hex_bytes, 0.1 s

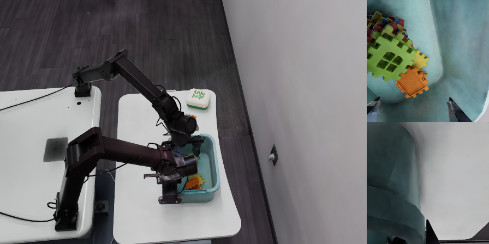R -50 1075 593, -2 92 39, -100 -1 -5, 14. L 26 1067 672, 36 90 -25, 89 -42 -20, 67. Camera 1184, 0 79 62, 100 0 0

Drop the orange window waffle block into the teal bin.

800800800800800800E358038047F97F87FE7FA3AC
